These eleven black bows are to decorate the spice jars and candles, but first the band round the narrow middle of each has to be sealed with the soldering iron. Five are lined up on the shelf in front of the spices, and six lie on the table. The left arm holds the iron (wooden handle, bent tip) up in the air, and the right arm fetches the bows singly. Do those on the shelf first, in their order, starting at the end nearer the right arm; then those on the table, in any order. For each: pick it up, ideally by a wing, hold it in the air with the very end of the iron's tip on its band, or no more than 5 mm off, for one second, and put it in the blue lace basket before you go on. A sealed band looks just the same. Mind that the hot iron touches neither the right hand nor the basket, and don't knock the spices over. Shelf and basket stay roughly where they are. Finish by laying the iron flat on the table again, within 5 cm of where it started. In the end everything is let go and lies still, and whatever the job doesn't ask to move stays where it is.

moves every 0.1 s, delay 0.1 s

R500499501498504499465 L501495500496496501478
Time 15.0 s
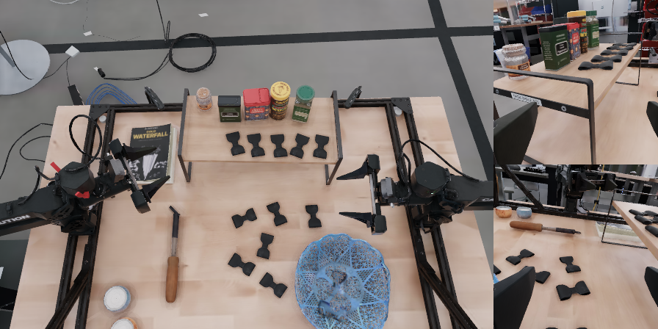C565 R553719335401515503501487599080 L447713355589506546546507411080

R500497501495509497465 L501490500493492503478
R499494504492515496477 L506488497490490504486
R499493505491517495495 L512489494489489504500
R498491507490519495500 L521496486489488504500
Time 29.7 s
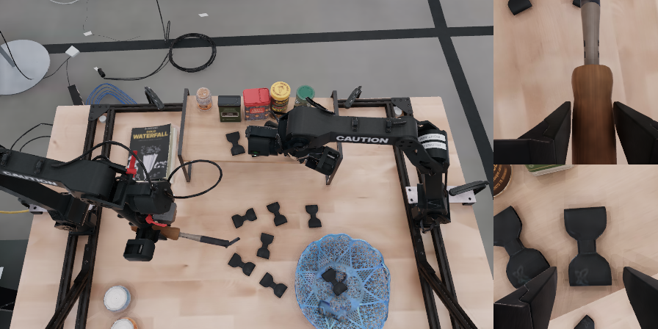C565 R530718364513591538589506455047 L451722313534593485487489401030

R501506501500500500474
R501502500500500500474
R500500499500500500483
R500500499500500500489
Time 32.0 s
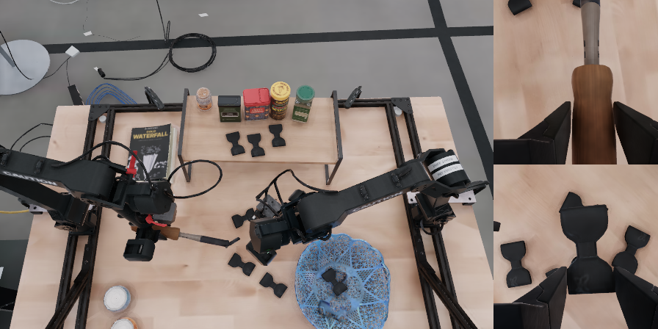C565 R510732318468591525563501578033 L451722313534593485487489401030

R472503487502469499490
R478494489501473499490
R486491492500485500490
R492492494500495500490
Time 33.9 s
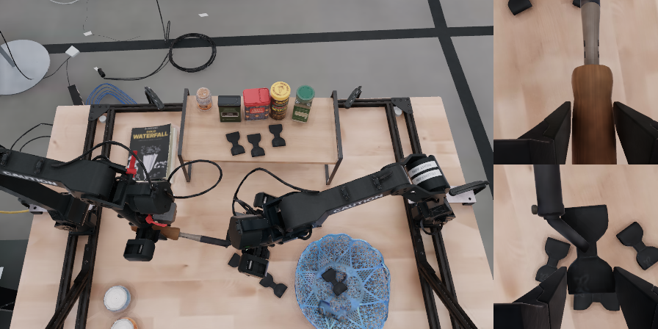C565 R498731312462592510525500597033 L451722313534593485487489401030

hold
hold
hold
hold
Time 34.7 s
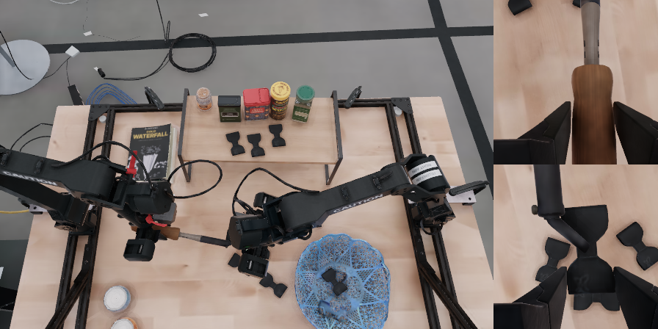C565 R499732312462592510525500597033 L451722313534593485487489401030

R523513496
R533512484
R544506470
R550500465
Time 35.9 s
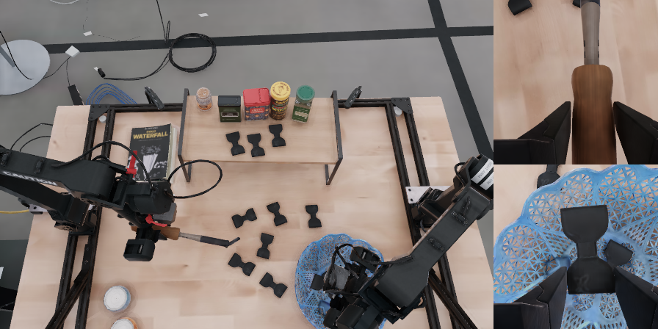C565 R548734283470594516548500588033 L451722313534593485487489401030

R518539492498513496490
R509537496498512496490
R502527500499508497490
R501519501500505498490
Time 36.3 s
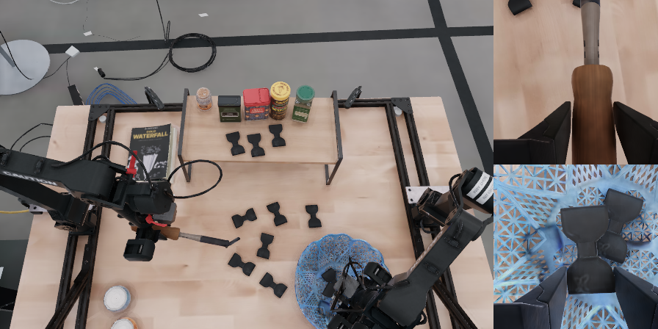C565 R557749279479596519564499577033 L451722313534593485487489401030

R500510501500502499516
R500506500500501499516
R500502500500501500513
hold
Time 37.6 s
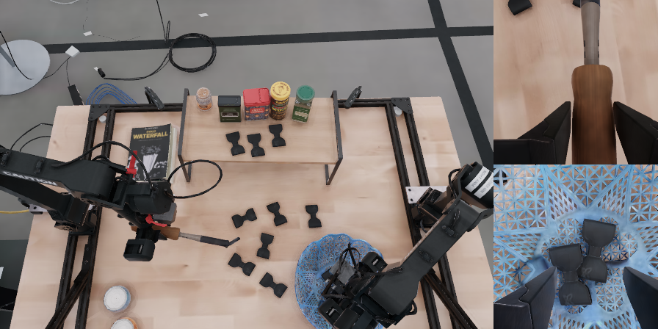C565 R554743286481595524573497569048 L451722313534593485487489401030

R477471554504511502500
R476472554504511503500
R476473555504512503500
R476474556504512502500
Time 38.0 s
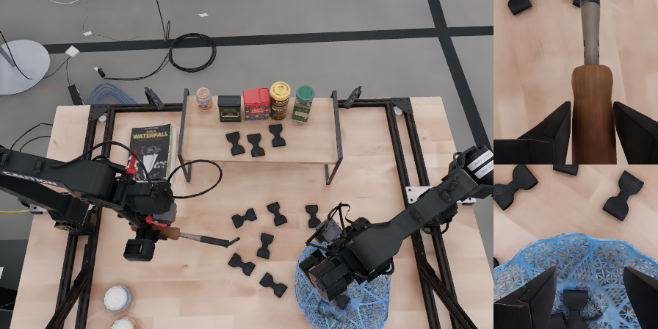C565 R544730309483593532583497555048 L451722313534593485487489401030

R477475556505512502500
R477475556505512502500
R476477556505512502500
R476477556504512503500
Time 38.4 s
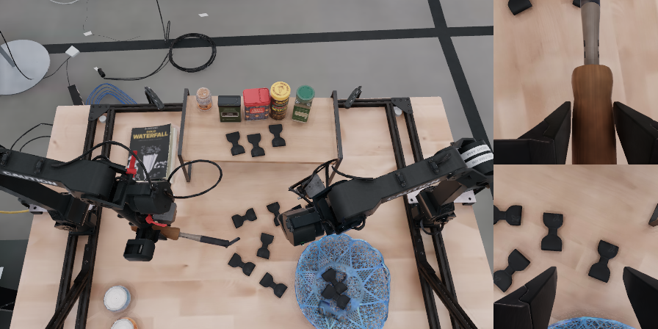C565 R534720331486591540591496540048 L451722313534593485487489401030

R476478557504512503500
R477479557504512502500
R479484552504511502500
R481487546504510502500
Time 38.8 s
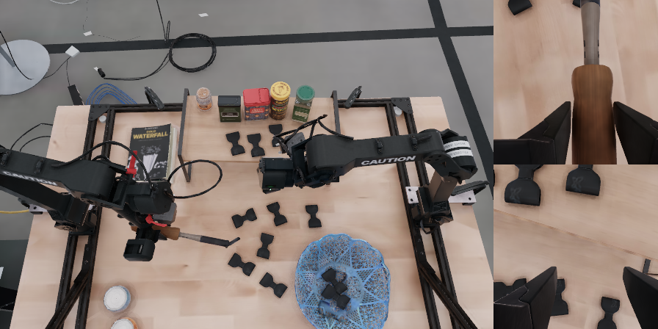C565 R524712353490588547597498524048 L451722313534593485487489401030

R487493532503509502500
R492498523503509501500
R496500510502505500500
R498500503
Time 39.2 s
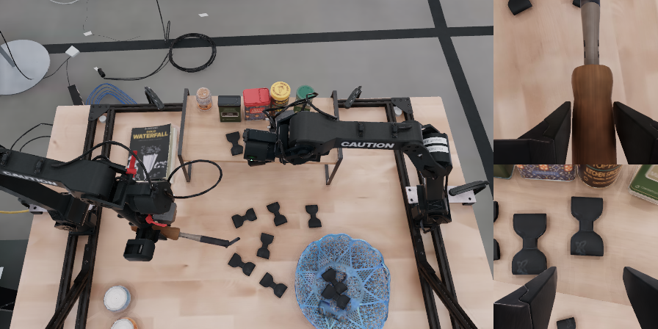C565 R520710365494586551599499513048 L451722313534593485487489401030

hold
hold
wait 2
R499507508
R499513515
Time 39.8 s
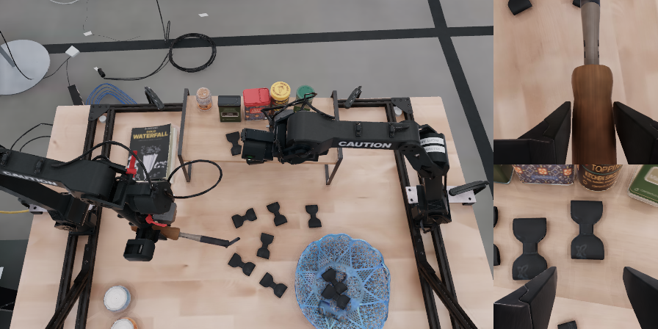C565 R519710365495585552599499512048 L451722313534593485487489401030

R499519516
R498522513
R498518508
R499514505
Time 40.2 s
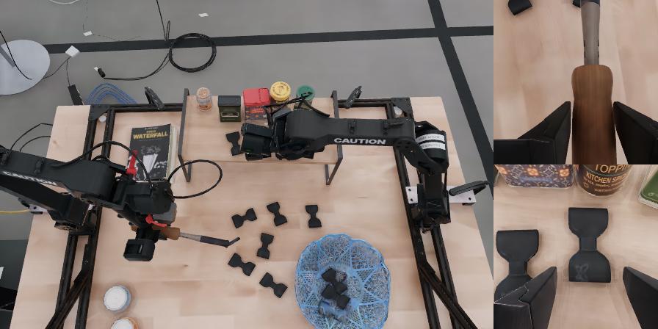C565 R519718371495585552599499512048 L451722313534593485487489401030

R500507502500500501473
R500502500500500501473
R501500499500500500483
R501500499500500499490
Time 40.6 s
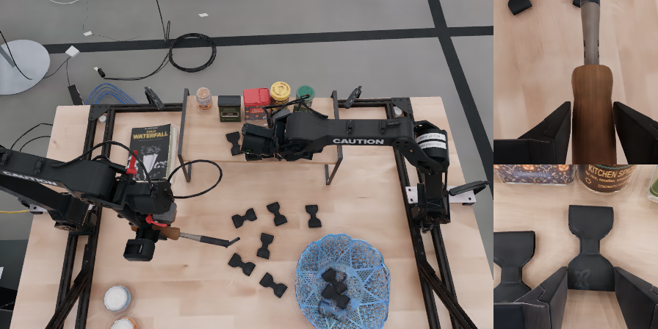C565 R518720372494585552599500512032 L451722313534593485487489401030

R500500500500500500490
R499500500499500500490
hold
hold
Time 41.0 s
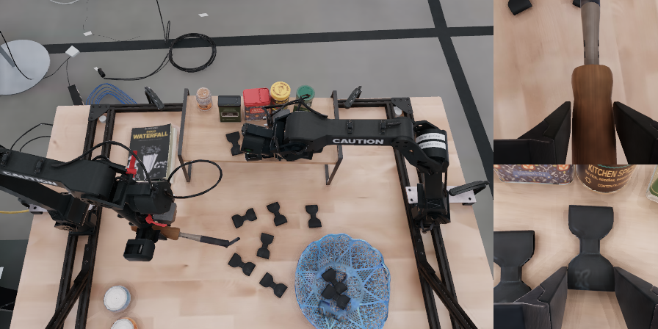C565 R519720372495586552599499512032 L451722313534593485487489401030

hold
hold
R501491497
R501482494
R498482473501493500490
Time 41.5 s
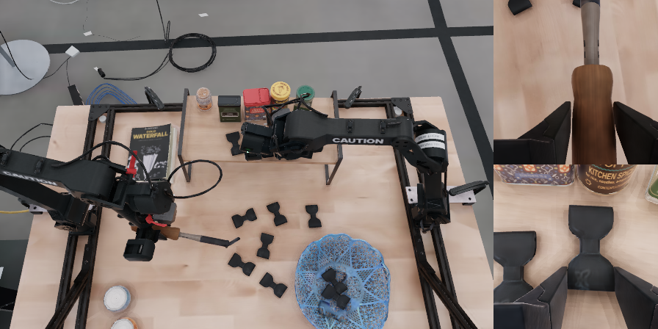C565 R519718371495586551599499512032 L451722313534593485487489401030

R496487454501486500490
R491498437500477500490
R489507433500473500490
R486518432500469500490
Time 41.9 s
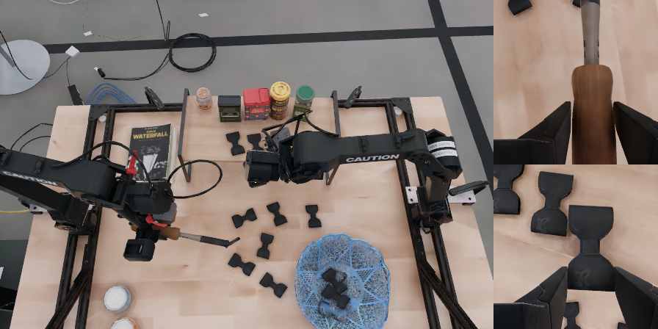C565 R517715352484585549594499533032 L451722313534593485487489401030

R485522433500468500490
R482528441500467500490
R481531447500467500490
R479530457500468500490
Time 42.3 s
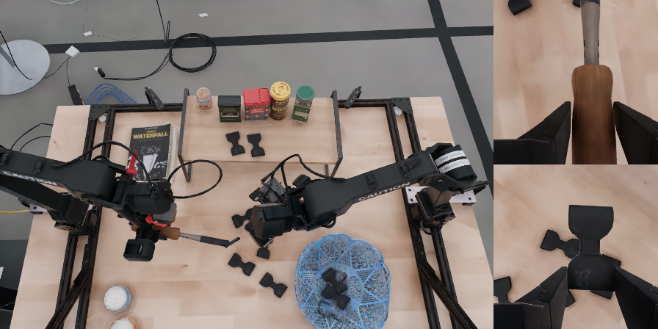C565 R511723329466586539574499567032 L451722313534593485487489401030

R479529465501468500490
R479515475501471500490
R480503480501473500490
R485493486500484501490
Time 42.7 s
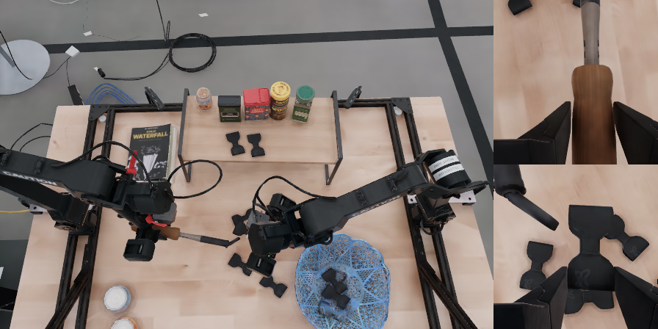C565 R502734314452586518534500594032 L451722313534593485487489401030

R490492492500494501490
R496494496
R499498500
hold
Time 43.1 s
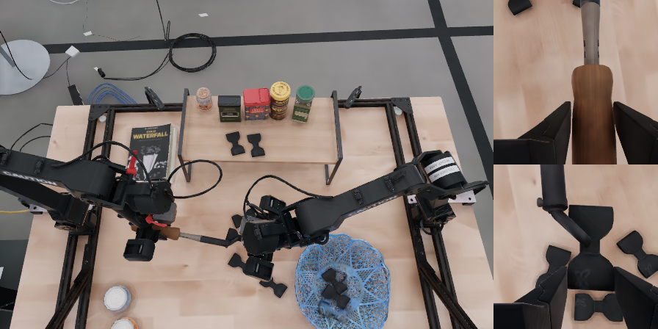C565 R499732312450585513525500597032 L451722313534593485487489401030

hold
hold
hold
hold
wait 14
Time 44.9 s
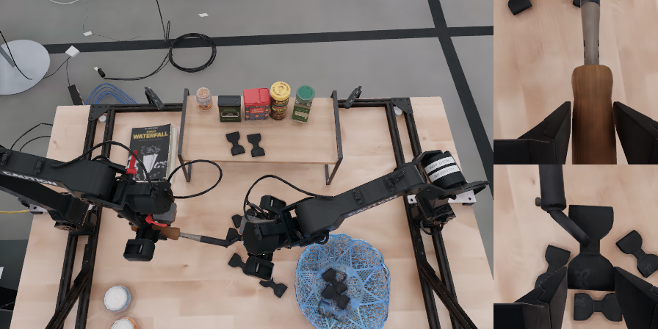C565 R499732312450586513525500597032 L451722313534593485487489401030

hold
hold
hold
hold
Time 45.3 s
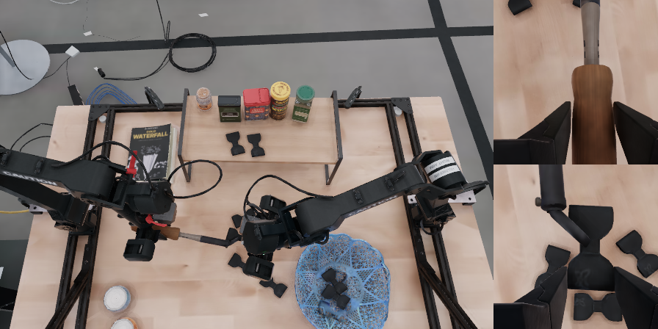C565 R499732312450586513525500597032 L451722313534593485487489401030

hold
hold
hold
R505505502499501499490
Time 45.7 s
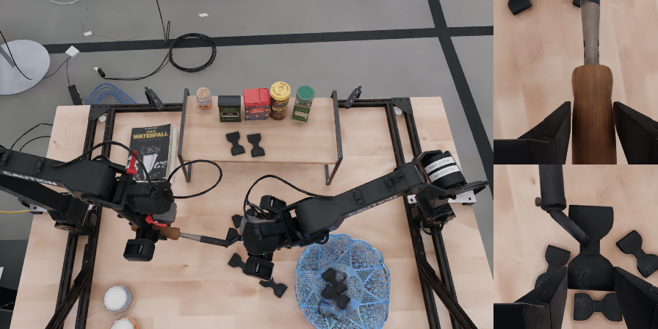C565 R499732312450586513525500597032 L451722313534593485487489401030

R509509503499502499490
R520511490499506498490
R529509476499509498490
R543502465498510497490
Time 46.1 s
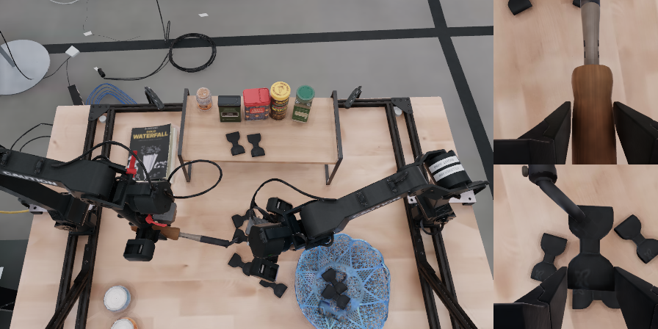C565 R505735310452587515530500595032 L451722313534593485487489401030

R552498464498510497490
R558495468498511497490
R560496472498512497490
R562501478498512496490
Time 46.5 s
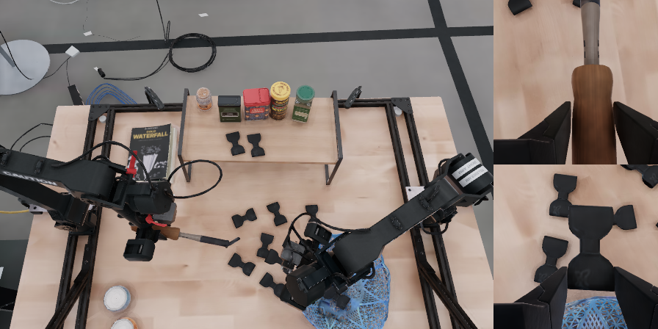C565 R526734296458589520544500590032 L451722313534593485487489401030

R563506481498512496490
R555520488498511496490
R546530492498510497490
R528537497499509498490
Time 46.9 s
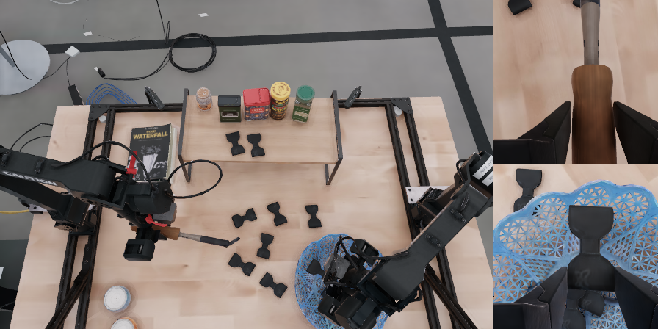C565 R549738290466591525557499582032 L451722313534593485487489401030

R514536499499508498490
R503528502499506499490
R500519501
R499510500500500500517
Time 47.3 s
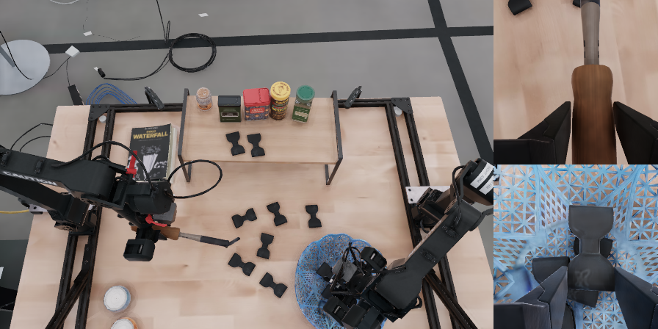C565 R555750290470592527565499576032 L451722313534593485487489401030

R499505500500500500517
R500502500500500500513
hold
hold
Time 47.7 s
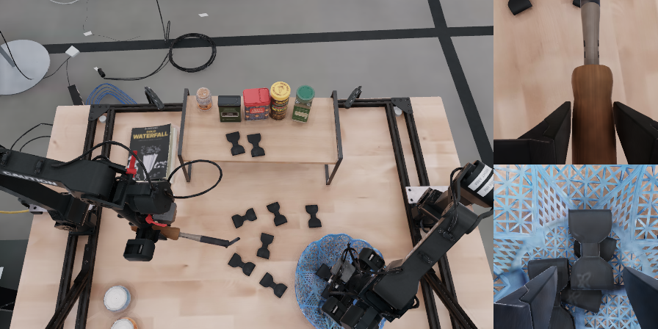C565 R554752290470592527565499576047 L451722313534593485487489401030

hold
hold
R499491502501502500500
R498482503501504500500
R488472516502507502500
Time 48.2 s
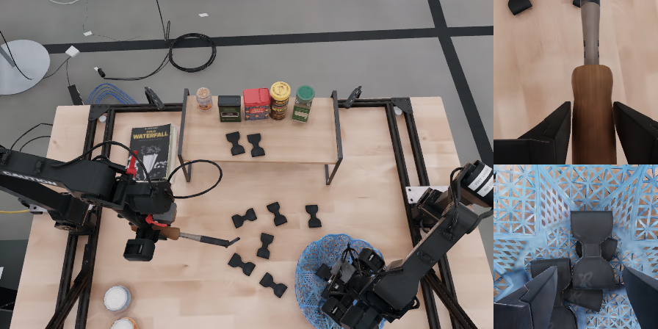C565 R554750290471592527566498575047 L451722313534593485487489401030

R479466529504509503500
R471464540505511503500
R468465544505511503500
R467467548505512503500
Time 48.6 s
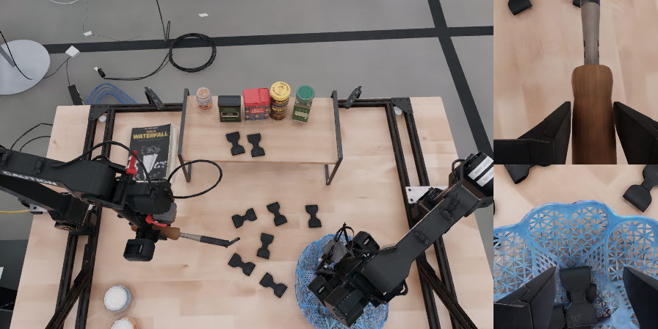C565 R546737302472589536575497566047 L451722313534593485487489401030

R466468548505512503500
R467470548505513503500
R467472549505513503500
R466473549506513504500
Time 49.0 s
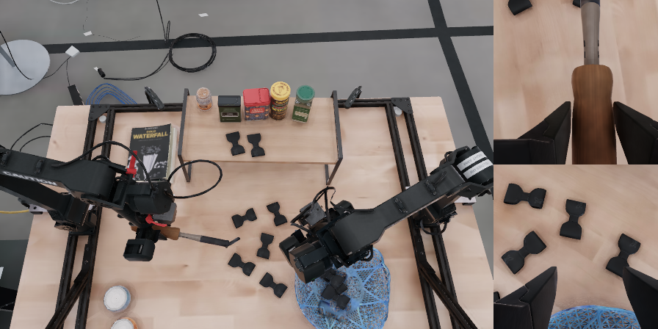C565 R533727318475586545584496553047 L451722313534593485487489401030

R465474550506513503500
R465474550505512503500
R466475550505512503500
R470480546505511503500
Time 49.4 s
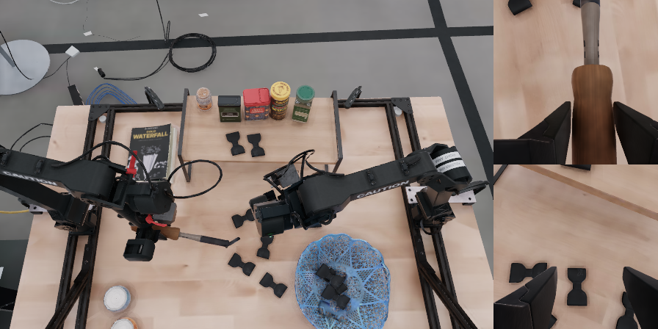C565 R517715340481581556593497535047 L451722313534593485487489401030

R473484542505511503500
R481491530504510503500
R487496521504510503500
R494500509502505501500
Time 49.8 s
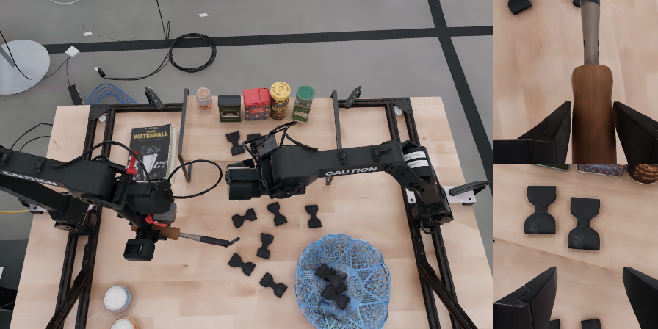C565 R508710355487576563598499521047 L451722313534593485487489401030

R498500503
hold
hold
hold
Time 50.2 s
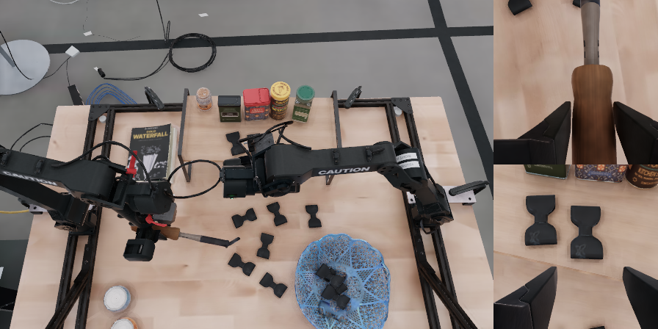C565 R507711356489575565598499518047 L451722313534593485487489401030

R499505507
R497512515501501500500
R497519517
R497521515
R498518510
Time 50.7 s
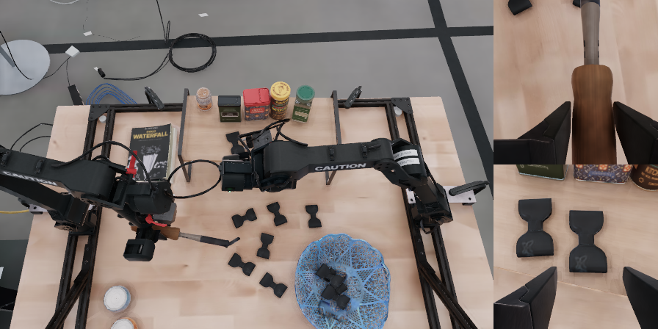C565 R506716361489575565598499517047 L451722313534593485487489401030

R499512506
R500507502500500500474
R500502500500500500474
R500500500500500500483
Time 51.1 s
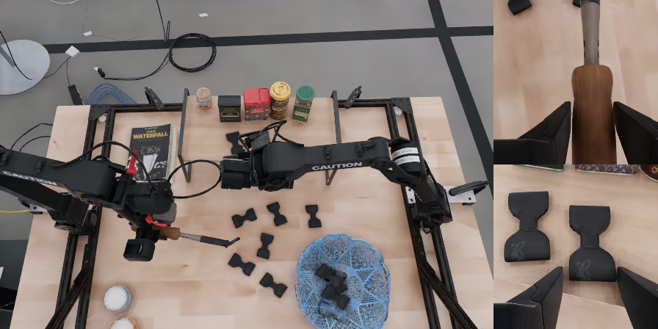C565 R505720363489575565598499518035 L451722313534593485487489401030

R500500501500500500490
R500500500500500500490
R500500500500500500490
hold
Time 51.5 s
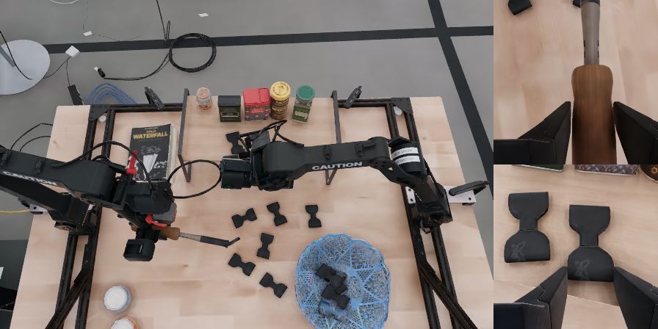C565 R505720364489575565598499518032 L451722313534593485487489401030

R501491498
R502483495
R504481479500492500490
R507483465500485500490
R506497448500477500490
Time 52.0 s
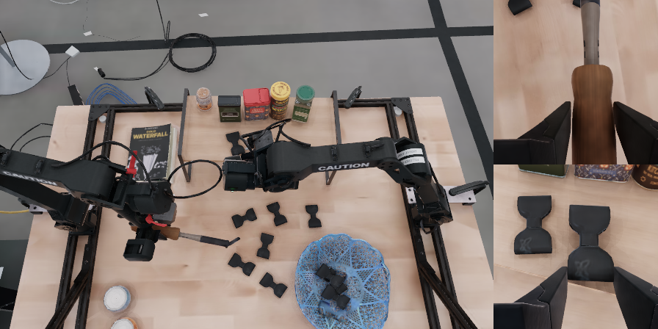C565 R506715361488575565598499520032 L451722313534593485487489401030

R506510440500474500490
R503524439500470500490
R499530442500469500490
R494534449501469500490
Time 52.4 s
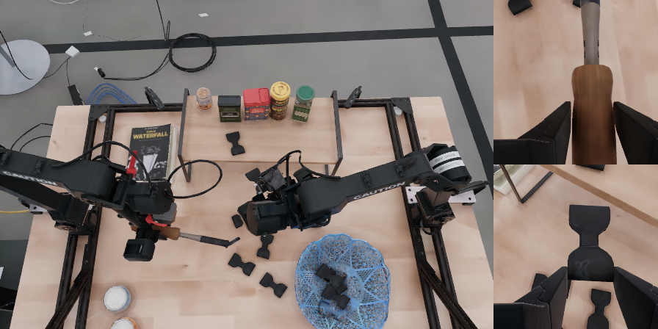C565 R509720336462575554582499558032 L451722313534593485487489401030

R492533454501468500490
R490528463500470500490
R488524467500470500490
R486510474500473500490
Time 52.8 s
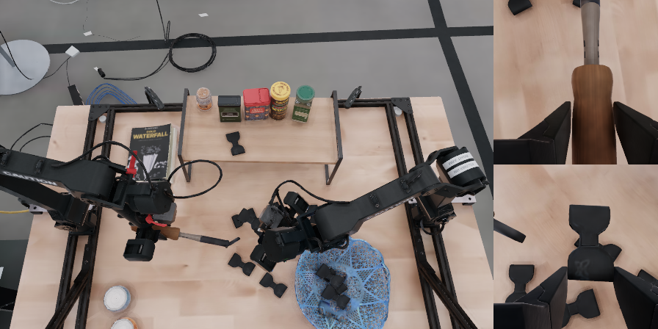C565 R506732319443576533549499587032 L451722313534593485487489401030

R486498479500476501490
R489493488500486501490
R492492493500495501490
R496494497
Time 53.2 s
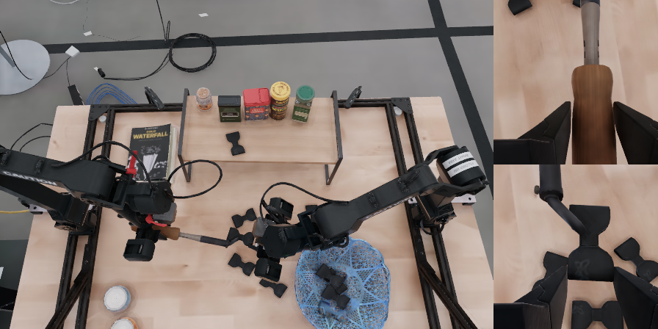C565 R501732312436575516524500597032 L451722313534593485487489401030

R499498498
hold
hold
hold
hold
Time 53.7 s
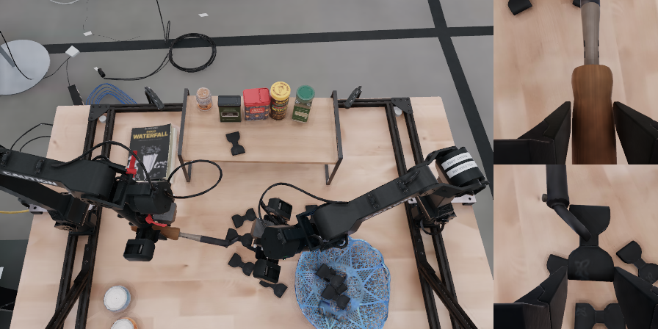C565 R500732311436575516524500597032 L451722313534593485487489401030

hold
hold
hold
hold
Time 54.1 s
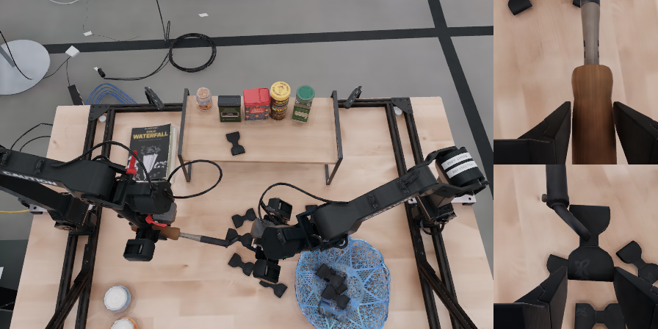C565 R500732311436575516524500597032 L451722313534593485487489401030

hold
hold
hold
hold
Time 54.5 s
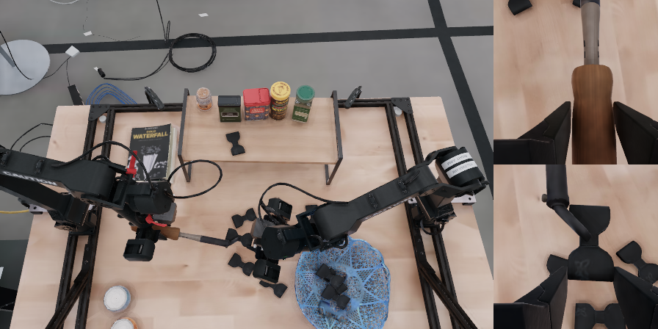C565 R500732311436575516524500597032 L451722313534593485487489401030

hold
R506505504
R512512508
R526513497499505497490
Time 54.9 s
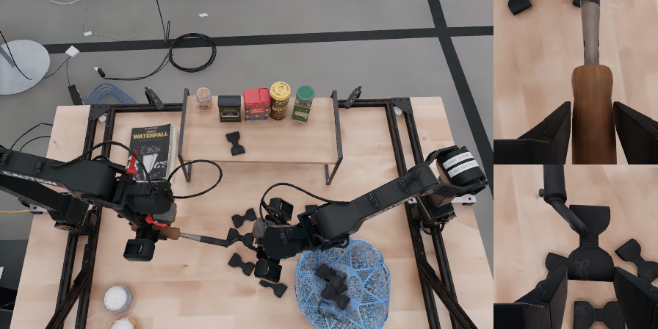C565 R501732311436575516524500597032 L451722313534593485487489401030

R536510484497509496490
R549502470496513495490
R557495465496514494490
R563492465495515494490
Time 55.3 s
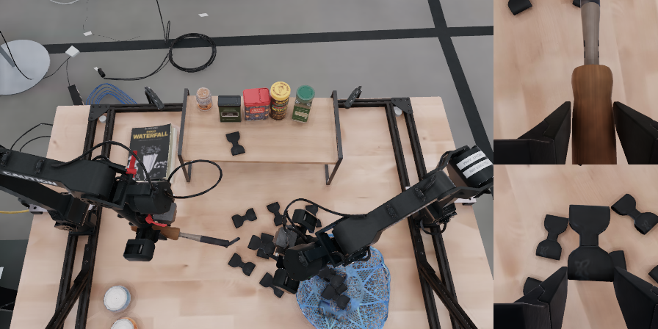C565 R517735305443579522537501593032 L451722313534593485487489401030

R565494470495517493490
R566497474495517493490
R568500476495517493490
R565512481495517493490
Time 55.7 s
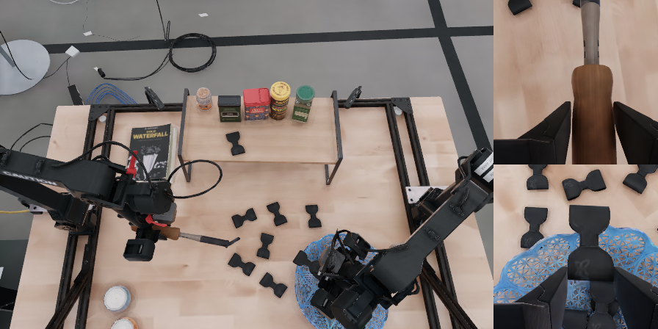C565 R544733293457585529558501582032 L451722313534593485487489401030

R562522484495517493490
R543532492496516493490
R527537497496515494490
R510530500497511495490
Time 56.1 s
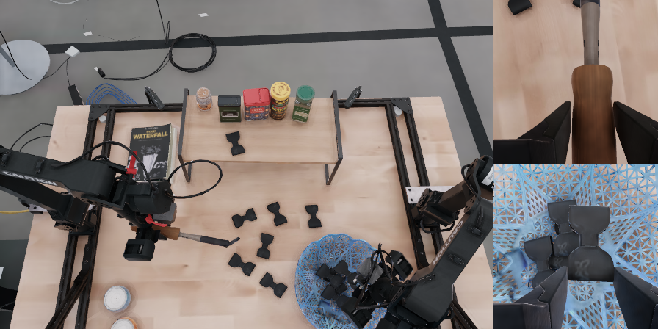C565 R564741288471590533575500566032 L451722313534593485487489401030

R503521501498507497490
R500511501499503499517
R501506501500501499517
R501502500500500500513
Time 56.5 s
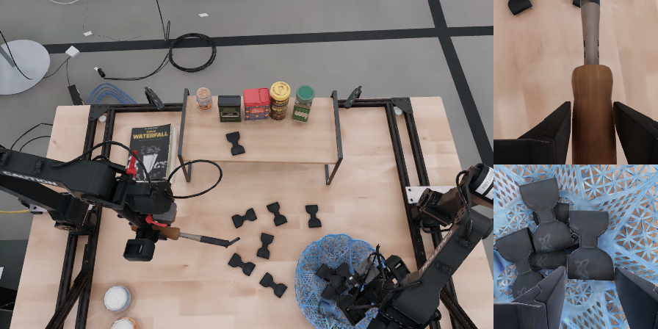C565 R566749288477591534581498559040 L451722313534593485487489401030

hold
hold
hold
hold
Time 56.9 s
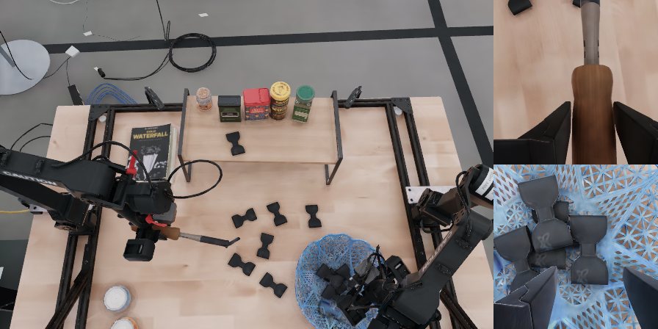C565 R566749288477591534581498559047 L451722313534593485487489401030

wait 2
R498491501500501500500
R496483503502502500500
R484474516504503502500
R472469528505504503500
R462469538506505503500
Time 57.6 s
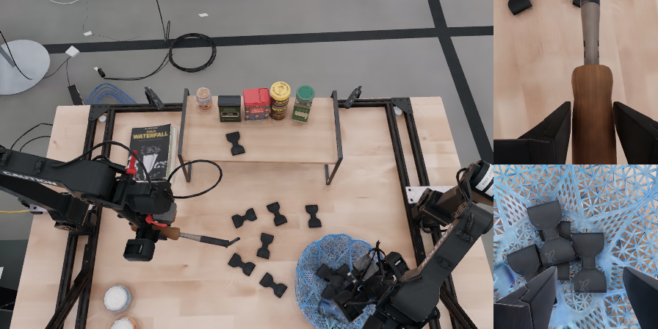C565 R562742292477590537583498556047 L451722313534593485487489401030

R458471541507505503500
R456474543507506504500
R455474543507506504500
R455476544508506504500
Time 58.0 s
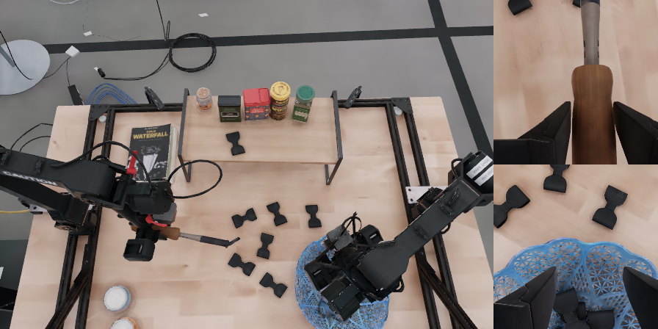C565 R545731308476585547587497549047 L451722313534593485487489401030

R456477544508506504500
R456478545508506504500
R455478545508506504500
R455479545508506504500
